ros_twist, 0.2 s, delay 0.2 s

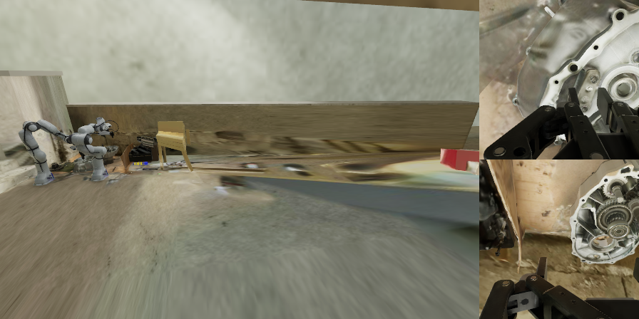R 352 -363 418, 51 -1 -86, 1 100 -1, 88. L 276 -20 178, -2 0 -100, 77 64 -1, 26. Camera -2819 -1555 1229, 92 -17 -36, -19 -98 0

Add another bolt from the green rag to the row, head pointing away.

right_twist: {linear: {x: 0.000, y: 0.000, z: 0.000}, angular: {x: 0.00, y: 0.00, z: 0.00}}
right_gripper: {position: 0.088}
left_twist: {linear: {x: 0.146, y: 0.209, z: -0.006}, angular: {x: -0.01, y: -0.02, z: -0.90}}
left_gripper: {position: 0.026}
